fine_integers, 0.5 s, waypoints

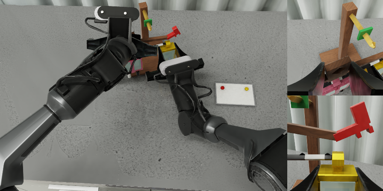R 450 -20 119, 95 31 1, 31 -95 0, 40. L 413 80 207, 78 -6 -63, -8 -100 0, 29. Camera -1 -5 715, 46 7 -88, 6 -100 -4
45025,-1950,11906,-20373,-3257,-20629,4005,41275,7951,20747,28036,-1136,13447,2927

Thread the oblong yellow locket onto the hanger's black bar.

44419,51,12147,-20491,-3341,-20483,0,41266,7949,20816,28009,-1138,13467,0
